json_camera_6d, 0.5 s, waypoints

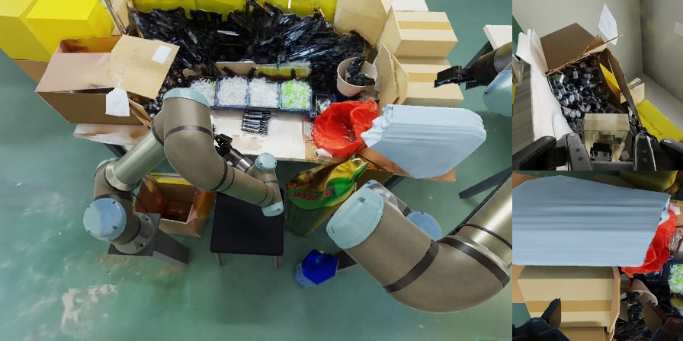R 558 -246 728, 0 -4 100, -100 -4 0, 88. L -197 -139 1079, -75 -65 13, 41 -61 -68, 45. Camera 972, -1 -44 -90
{"right": {"position": [0.558, -0.246, 0.728], "rotation": [-0.043, 0.998, 0.039, -0.999, -0.043, -0.001], "gripper": 0.088}, "left": {"position": [-0.197, -0.139, 1.079], "rotation": [-0.517, 0.454, -0.726, 0.410, -0.613, -0.675], "gripper": 0.045}}

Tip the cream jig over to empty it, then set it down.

{"right": {"position": [0.558, -0.246, 0.728], "rotation": [-0.043, 0.998, 0.039, -0.999, -0.043, -0.001], "gripper": 0.088}, "left": {"position": [-0.196, -0.138, 1.079], "rotation": [-0.481, 0.401, -0.780, 0.526, -0.579, -0.623], "gripper": 0.006}}
